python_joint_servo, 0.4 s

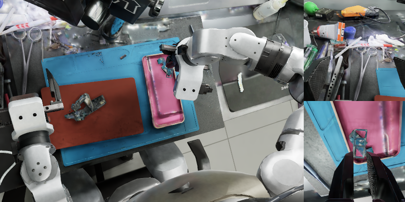R joints -63 -66 75 -5 -21 -20 64, 232 -169 39, -1 0 -100, 42 91 0, 14. L joints 8 7 1 -36 -4 37 -9, 294 139 92, 93 -15 -33, -15 -99 2, 82. Camera 210 140 702, -6 -33 -94, -34 -88 33
right.servo_j([-1.094, -1.156, 1.304, -0.087, -0.364, -0.345, 1.117])
right.gripper.move(0.014)
left.servo_j([0.139, 0.114, 0.014, -0.624, -0.071, 0.640, -0.154])
left.gripper.move(0.082)

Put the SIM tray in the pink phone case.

right.servo_j([-1.183, -0.930, 1.343, 0.097, -0.438, -0.475, 1.131])
right.gripper.move(0.000)
